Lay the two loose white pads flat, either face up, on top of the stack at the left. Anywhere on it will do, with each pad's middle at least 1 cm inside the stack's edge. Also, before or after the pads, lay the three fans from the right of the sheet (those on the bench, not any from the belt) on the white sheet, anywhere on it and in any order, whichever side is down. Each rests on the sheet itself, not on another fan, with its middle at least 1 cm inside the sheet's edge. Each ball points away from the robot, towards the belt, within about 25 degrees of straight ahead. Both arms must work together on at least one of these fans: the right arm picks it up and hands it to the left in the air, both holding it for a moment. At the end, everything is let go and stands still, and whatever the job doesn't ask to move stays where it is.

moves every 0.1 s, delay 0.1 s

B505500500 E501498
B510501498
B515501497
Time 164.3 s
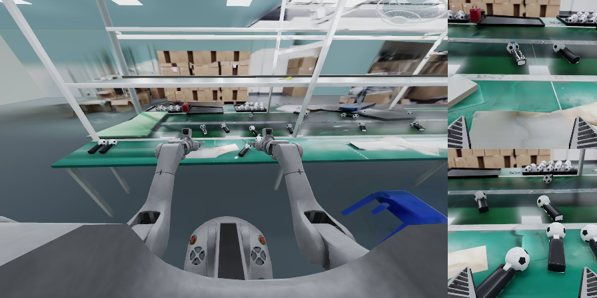C533 R558611440498544590600501502119e550590284 L450611440501544590600497500119e438590284 E500533

B519501497
B521502496
B521502496
B522503496
B522503496
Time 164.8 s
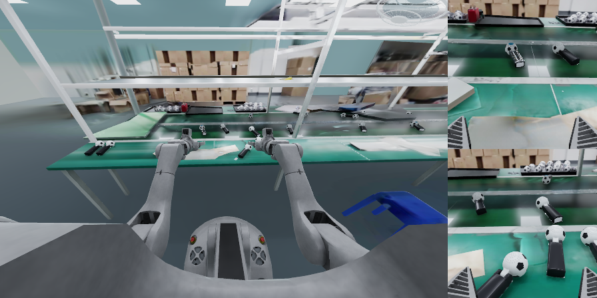C533 R564611444498544590600501502119e557590287 L457611443501544590600497500119e445590287 E500533

B522503496
B522503495
B522503495
B522503495
B522503496
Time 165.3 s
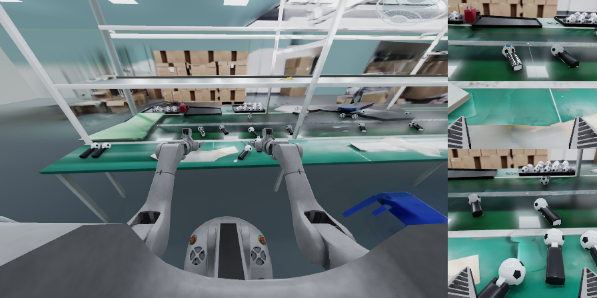C533 R559611441498544590600501501119e550589284 L451611441502544590600497500119e439590285 E500533

B522504496
B522504496
B522504496
B522503495
B522503495
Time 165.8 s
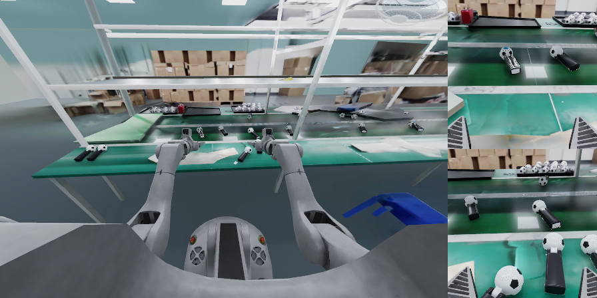C534 R558615438499544590600501501119e550593281 L451614439502544590600497499119e438593283 E500533

B522503495
B522503496
B522503496
B522503496
B522503496
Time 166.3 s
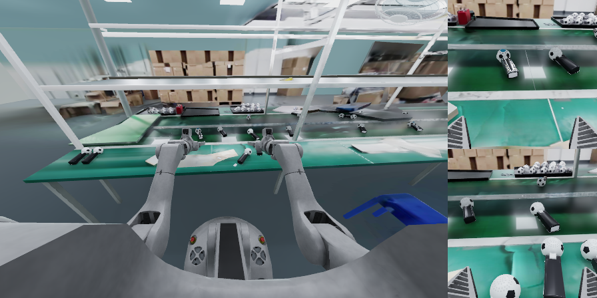C534 R558614441498544590600501502119e550592284 L450614441501544590600497500119e439592284 E500533

B522504496
B522504496
B522504495
B521503495
B521503495
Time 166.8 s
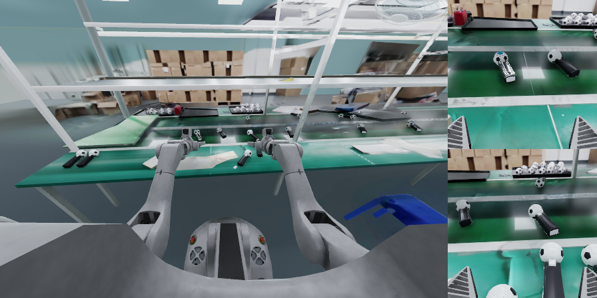C533 R557613442498544590600501502119e550591285 L449612442501544590600497500119e438591285 E500533

B521503496
B522503496
B522504496
B522504496
B522504496
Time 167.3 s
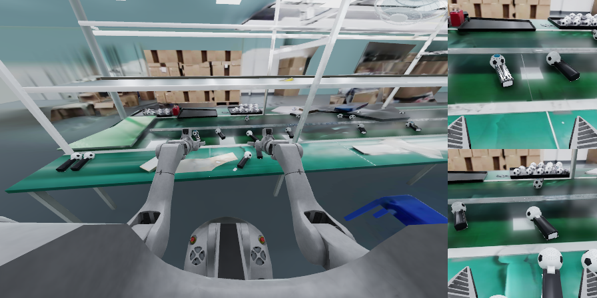C533 R562609441499544590600501501119e553587284 L454609442502544590600497499119e441588285 E500533

B522503495
B522503495
B522503495
B522503496
B522503496
